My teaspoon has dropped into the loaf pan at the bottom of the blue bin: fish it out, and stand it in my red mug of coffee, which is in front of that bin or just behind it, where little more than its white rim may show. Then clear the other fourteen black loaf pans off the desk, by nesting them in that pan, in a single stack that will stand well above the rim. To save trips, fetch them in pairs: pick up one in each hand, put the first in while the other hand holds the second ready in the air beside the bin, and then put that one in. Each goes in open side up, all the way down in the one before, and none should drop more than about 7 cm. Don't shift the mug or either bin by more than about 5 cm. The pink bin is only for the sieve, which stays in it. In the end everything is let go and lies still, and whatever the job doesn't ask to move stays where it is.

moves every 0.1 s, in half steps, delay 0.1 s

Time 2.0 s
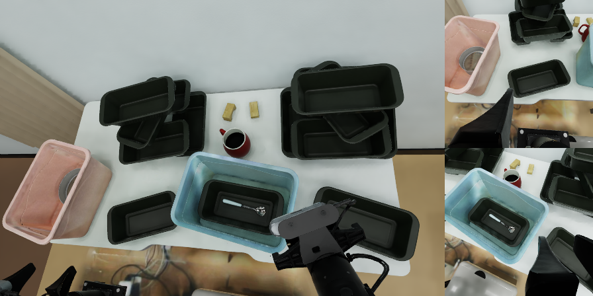C564 R504639267478576561594501533035 L370637245502565576600503495100

R498492510
R498494510
R499494507
R500496504
hold
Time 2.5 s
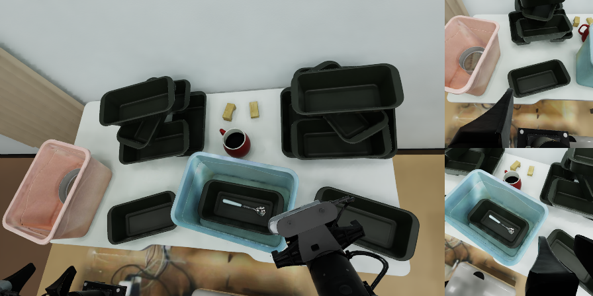C564 R504638268478575562594500534035 L370637245502565576600503495100

hold
hold
hold
R486512507496494497500
R471522514493488495500
R453536522489478490500
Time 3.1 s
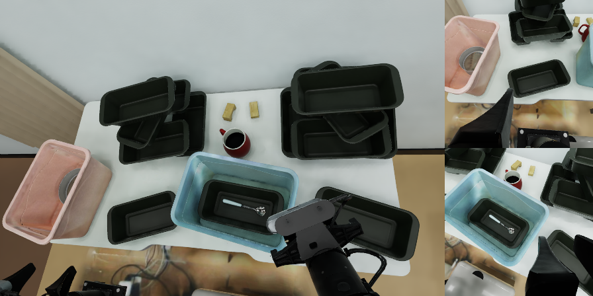C564 R503639269477576561593500536035 L370637245502565576600503495100

R444542527488474484500
R455534522491478486500
R453534522491478486500
R448540525488474484500
R455532522489478487500
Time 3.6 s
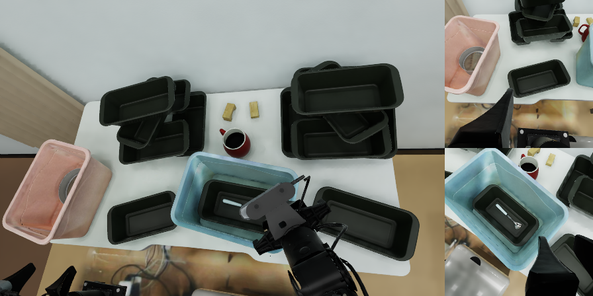C564 R492647274475583549586496551035 L370637245502565576600503495100

R453536522489474485500
R447540523488472484500
R454534520491476486500
R451536519489474487500
R447540523489472485500
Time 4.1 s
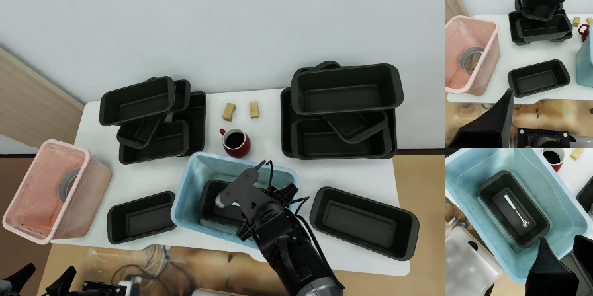C564 R482656280477590536574493567035 L370637245502565576600503495100

R455534517489476487500
R452536516487474486500
R448542516483472484500
R456536510486476485500
R458540509486476485500
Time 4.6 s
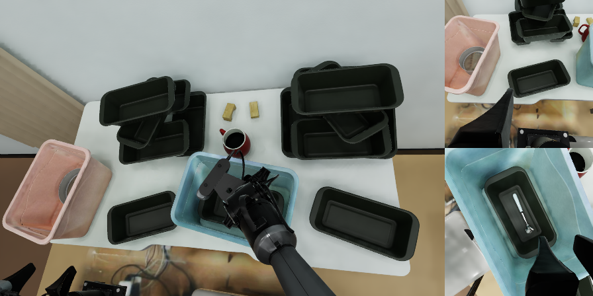C564 R471663286479594525561492579035 L370637245502565576600503495100

R454546511483474484500
R459542511486476485500
R458546509484476485500
R458548509486476485500
R460548508486476485500
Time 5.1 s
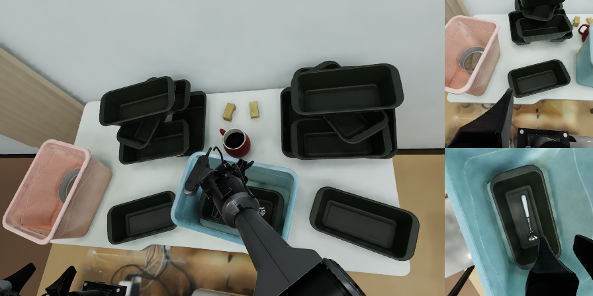C564 R461674291485598513545495589035 L370637245502565576600503495100

R475534499489484490500
R483528497491486491500
R483526497491488491500
R483526497491488491500
R487522495492490493500
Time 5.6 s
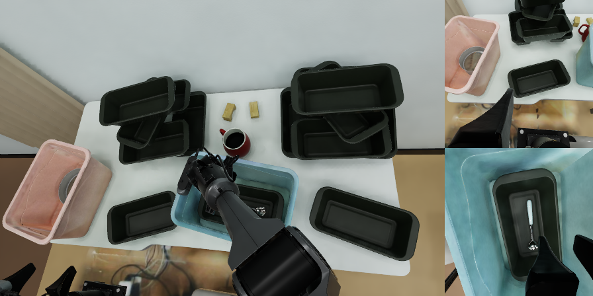C564 R455681293489599508536497593035 L370637245502565576600503495100

R491516495492492493500
R493512495493492495500
R492512493495494494500
R494512492495494494500
R494512492495494494500
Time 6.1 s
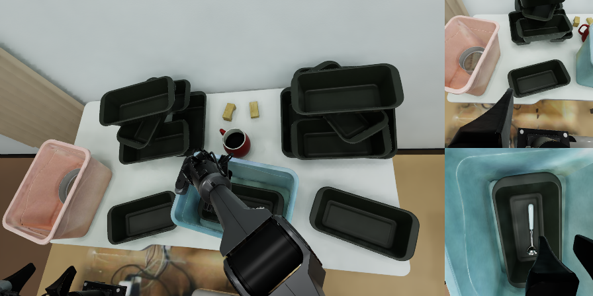C564 R452685295491599505531498595035 L370637245502565576600503495100

R497508493493494495500
R500502491496496495500
R502498490496498495500
R504498489
R504498489
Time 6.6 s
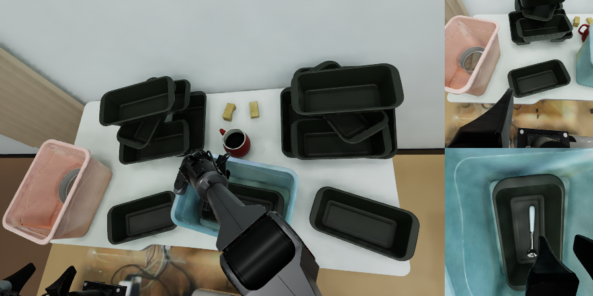C564 R451686295492600503529499596035 L370637245502565576600503495100

R504498489
R502498490
R502498495
hold
hold
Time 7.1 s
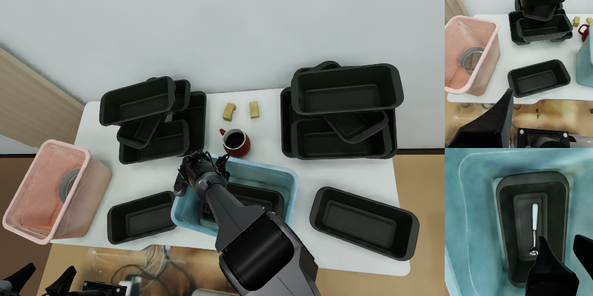C564 R452686294494600501529500596035 L370637245502565576600503495100

hold
R500518500
R499540498
R498568496499498498500
R499588494
R499588494500498496500
R500588496
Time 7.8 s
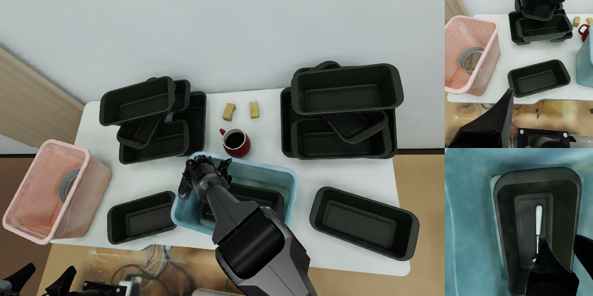C564 R451696293495600500528501596035 L370637245502565576600503495100

R498584496
R500578496501500497500
R501556497
R502546499
R499540503
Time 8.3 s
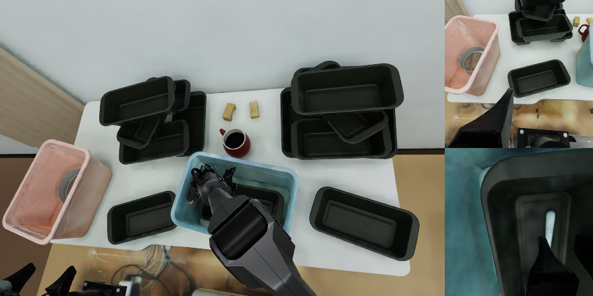C564 R451710292497600500528501596035 L370637245502565576600503495100

R497538504
R498532505
R496526506
R496522506
R496522506
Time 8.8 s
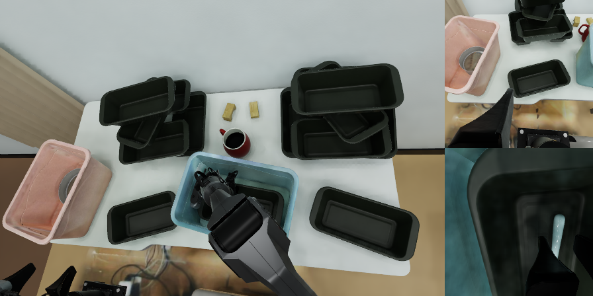C564 R452717291498600499528501596035 L370637245502565576600503495100

R496522506
R496522506
R496516506
R496508506
R498506505
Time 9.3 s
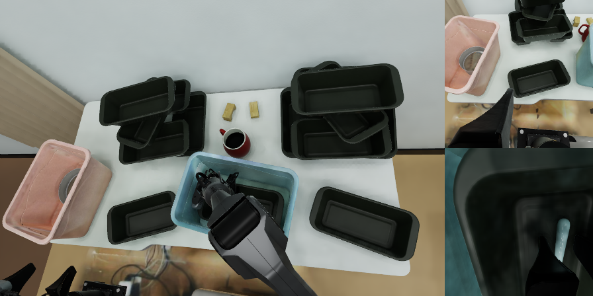C564 R452720291498600500528501596035 L370637245502565576600503495100

R498506505
R498506505
R500506504
R499506503
R501506502
R500504500
R500504500
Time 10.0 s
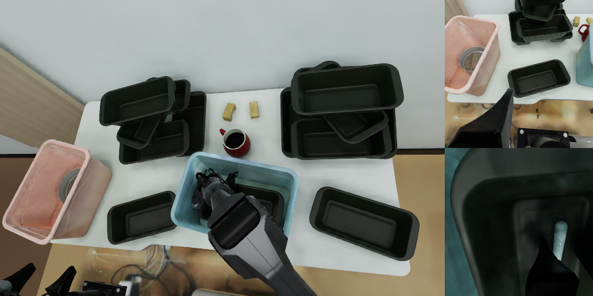C564 R451720292497600501528500596035 L370637245502565576600503495100

R502504499
R502504499500500500466
R502504499500500500466
R502504495497500499481
R504504489496500497490
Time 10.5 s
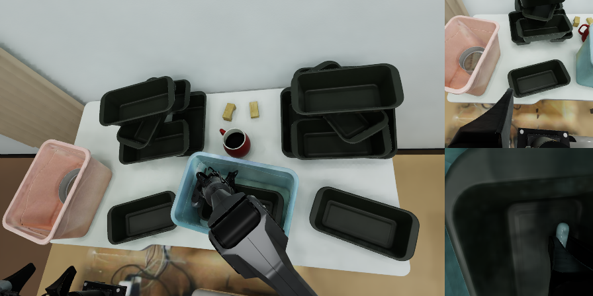C564 R451720293496600502528499596011 L370637245502565576600503495100

R505504491496500497490
R505504491496500497490
R505478491
R503454492
R503412492
R499372498
R494346510
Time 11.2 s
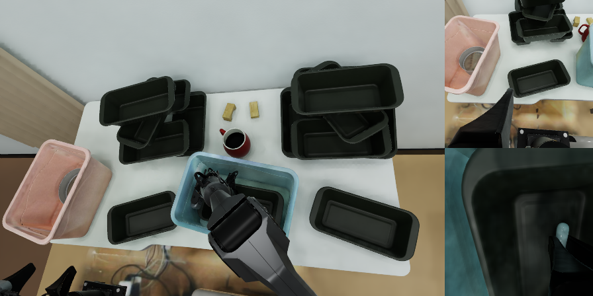C564 R452712291499600500528501596011 L370637245502565576600503495100

R493340512503502507491
R490346525505504515491
R482346542507506523491
R477354564511510532491
R475362578513512540491
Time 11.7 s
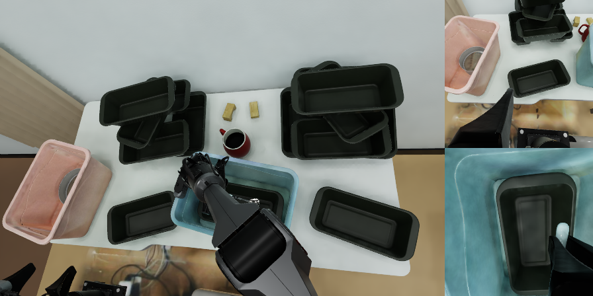C564 R449686296490599501531502595011 L370637245502565576600503495100

R472374585514514544491
R470382585514514547491
R468384586514514549491
R471384587516514548491
R471384587516514548491
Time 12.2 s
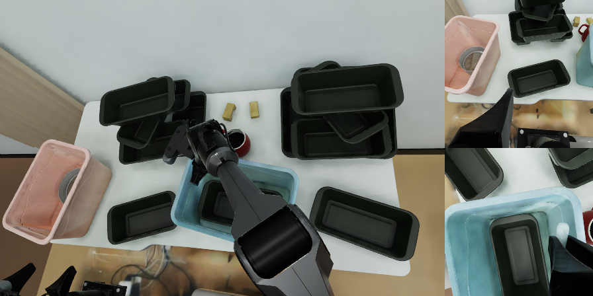C564 R443668312462592509540508591011 L370637245502565576600503495100

R472388589519514549491
R478410593517514549491
R486434595516514548491
R500470593516514543491
R511494588516514539491
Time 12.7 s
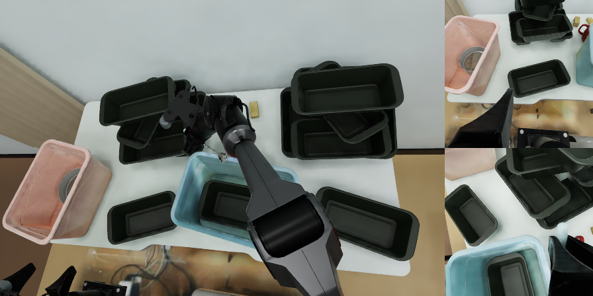C564 R439658329437575519545515588011 L370637245502565576600503495100

R514500575516512532491
R518512571514512529491
R520520566513510527491
R523520562514510524491
R521506552513508518491
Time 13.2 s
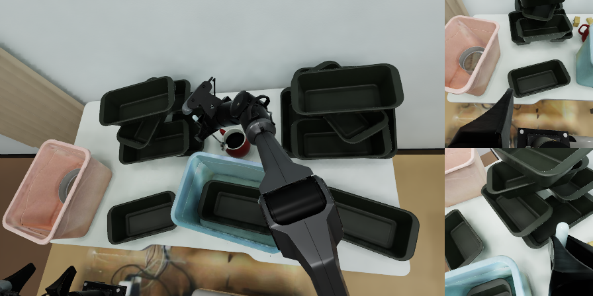C564 R441666340426562526548521585011 L370637245502565576600503496100

R518494547512506516491
R514486544514506515491
R512484539513504514491
R512482534511504513491
R510478531510504511491
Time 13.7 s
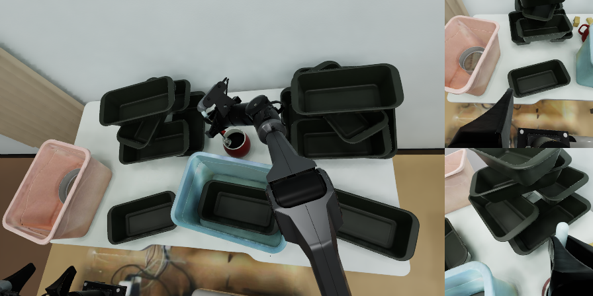C564 R444674347422554532550523584011 L370637245502565576600503496100

R508476527509502509491
R508474525511502508491
R507472523509500509491
R509472523509500509491
R508470521509500509491
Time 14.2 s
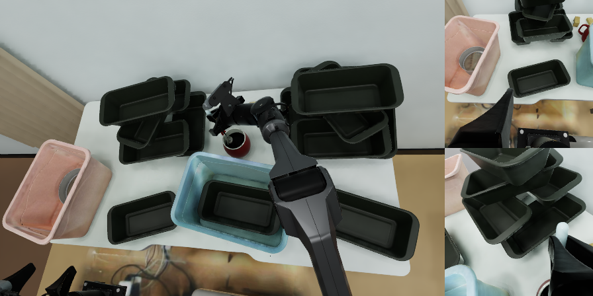C564 R445677350421551534551523583011 L370637245502565576600503496100

R505466515510500506491
R503462512509500505491
R503460510509500505491
R503462510507500505491
R503462510506500504491
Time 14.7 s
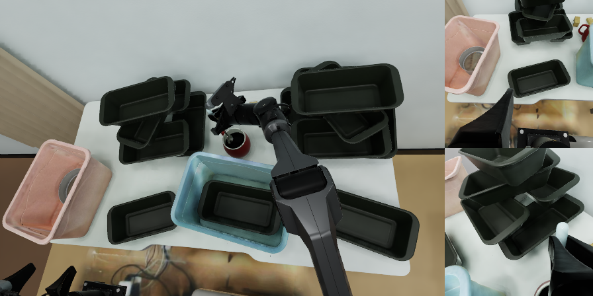C564 R445678351420550535551524583011 L370637245502565576600503496100

R503466507506500504491
R502468508505500502491
R501476506
R499488503
hold
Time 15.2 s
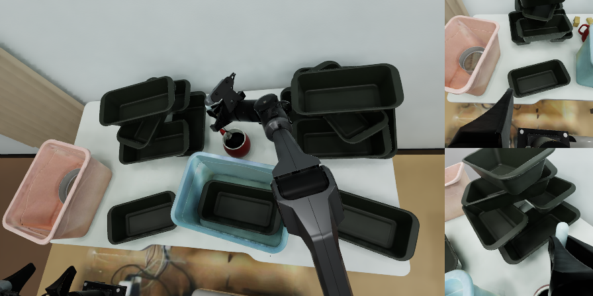C564 R446673352420547536550522583010 L370637245502565576600503496100

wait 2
R505518496
R508534494
R513558489
R515574489
R515582486
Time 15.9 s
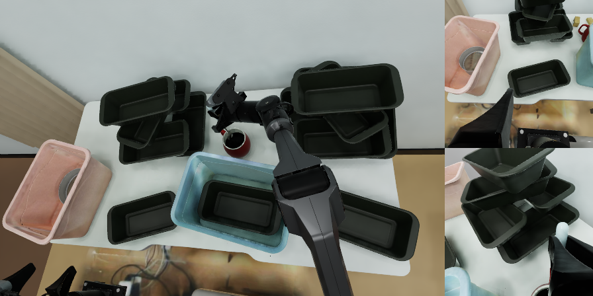C564 R447676352419547537550521584010 L370637245502565576600503496100

R512568488
R510558489
R508550489
R508550489
R508548489
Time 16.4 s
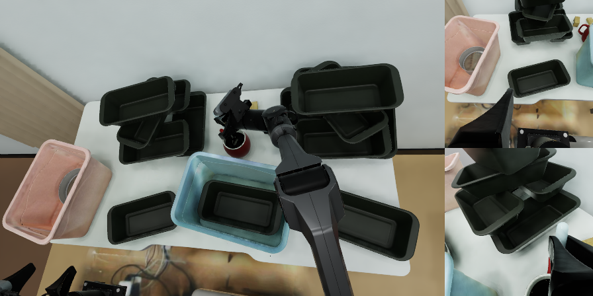C564 R449684351420547537550520584010 L370637245502565576600503496100

R508546489
R506542488
R506542488
R505542487
R505538487
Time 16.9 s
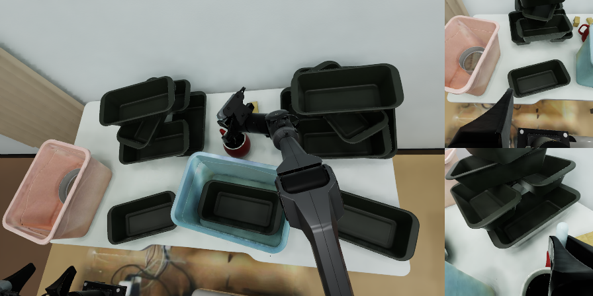C564 R450689350420547537551520584010 L370637245502565576600503496100

R503532488
R502526490
R502524490
R502524490
R500520491
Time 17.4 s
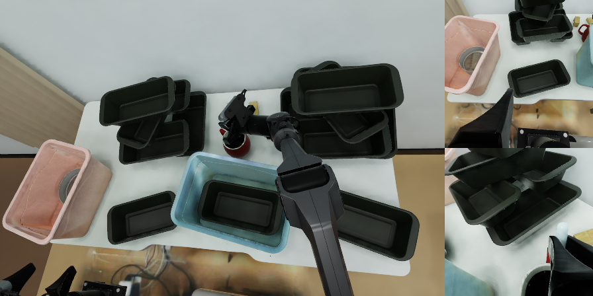C564 R450691350420547537551521584010 L370637245502565576600503496100

R500512496
R501504497
hold
hold
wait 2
R500500500500500500521 L500500500500500500460
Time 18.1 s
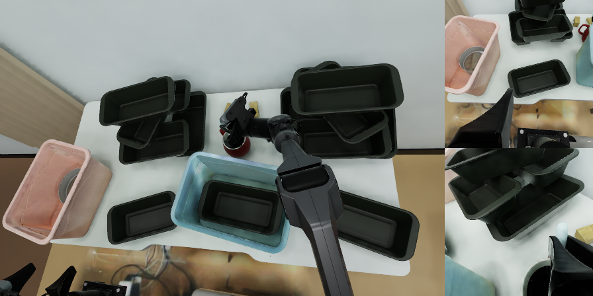C564 R450693349420548536551522583010 L370637245502565576600503496100

R500498500500500500521 L500500500500500500460
R500498500500500500514 L500500500500500500460
L500500500500500500472
L500500500500500500485
hold
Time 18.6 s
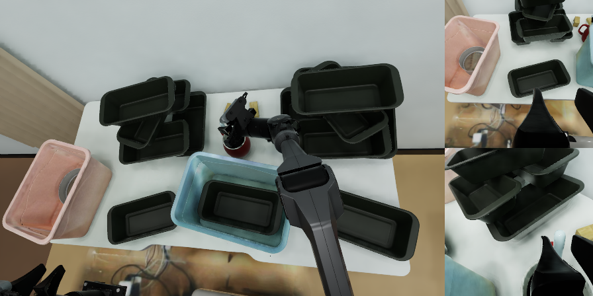C564 R450693349420548536550522583029 L370637245502565576600503496040

hold
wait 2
R507482497
R516464492
R519436493 L501502511494500501500
R517414494 L501504521487500502500
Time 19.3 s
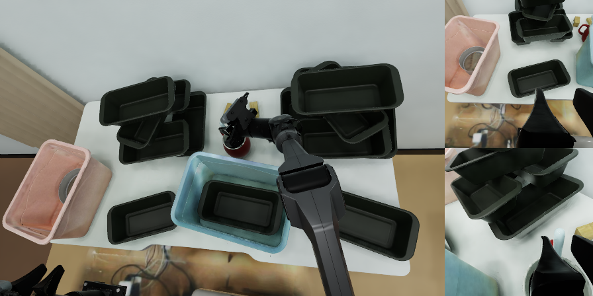C564 R452691348420548536551523583029 L370637245502565576600503495038

R513418496 L501502526485500501500
R516424481 L502506541479500501500
R520428468 L503512552472500502500
R519440466 L505510551475500503500
R531454458 L503514552477500502500
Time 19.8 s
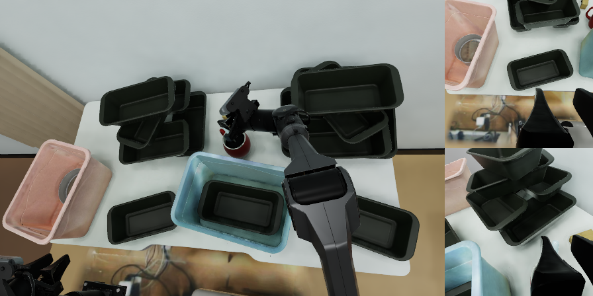C564 R456673344420547536551523583029 L370641252500579562600504496038

R543468446500498496500 L504522556474502501500
R545478445499496494500 L507524552476504500500
R552480451498496492500 L511528550478508504500
R558480450497494490500 L510530548477514507500
R560484454497492488500 L507530543479514508500
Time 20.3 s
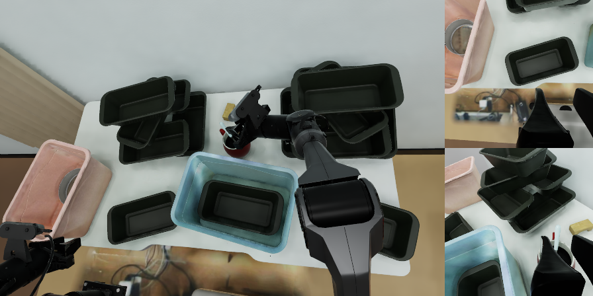C564 R466668333421551534551523583029 L371647261500590544600505491038

R565490455495490485500 L507532539482520509500
R570494457492490484500 L508534536483522510500
R568496461490490485500 L511532532485524510500
R572498465490490483500 L513532532485526510500
R575500466488490479500 L512534530485528510500
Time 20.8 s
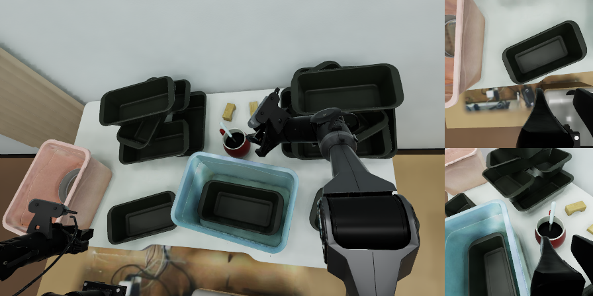C564 R478666326424559527548522585029 L373654266499595531598508479038

R572500470488490479500 L512532525486528509500
R576498473490488478500 L513534523487528511500
R580496477490488478500 L515536522487530511500
R576496479490490480500 L512534521488528508500
R578498478490490478500 L513534518488530508500
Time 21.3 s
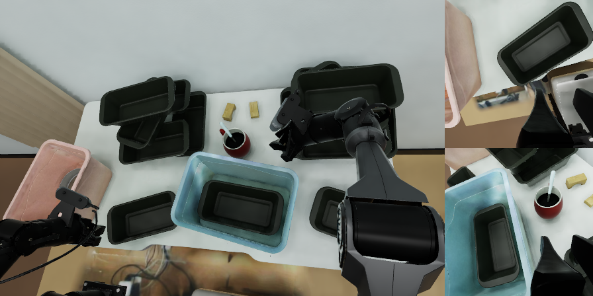C564 R495666319431571514544525587029 L375663269497598517591510459038

R582500476490488478500 L514534515488532508500
R576500479492490479500 L516532515490530507500
R578506478492490479500 L515534513490532507500
R581514475491490477500 L514536511487534506500
R576514477490490480500 L514534511489532505500
